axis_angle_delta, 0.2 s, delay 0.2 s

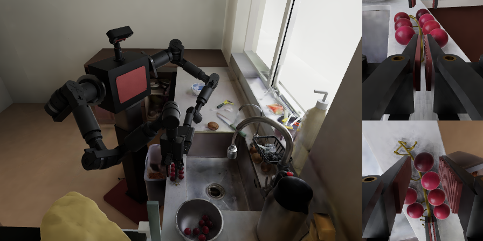R 506 -275 44, -1 0 -100, -97 -24 1, 31. L 467 -173 18, 36 -89 -28, -93 -38 0, 3. Camera 929 -826 824, -46 68 -57, 83 56 0

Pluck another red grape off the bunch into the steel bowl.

right position: 0.1 0.0 -1.3; rotation: 0.90 -0.26 -0.34 0.2; gripper: 3.3
left position: 0.0 0.0 0.0; rotation: -0.14 0.98 -0.12 0.1; gripper: 0.0
